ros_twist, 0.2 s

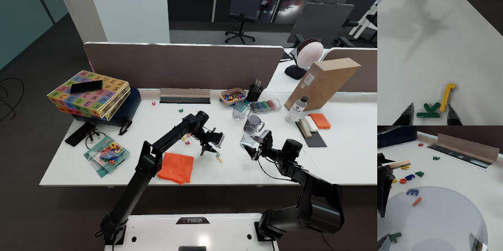R 357 -283 143, 70 68 -22, 69 -72 -1, 65. L 350 -141 76, -30 -71 -63, -86 48 -13, 26. Camera -78 34 817, 62 -3 -79, -2 -100 3

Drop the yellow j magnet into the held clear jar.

right_twist: {linear: {x: 0.000, y: 0.000, z: 0.000}, angular: {x: 0.00, y: 0.00, z: 0.00}}
right_gripper: {position: 0.024}
left_twist: {linear: {x: 0.000, y: 0.005, z: -0.048}, angular: {x: 0.09, y: -0.03, z: -0.13}}
left_gripper: {position: 0.026}
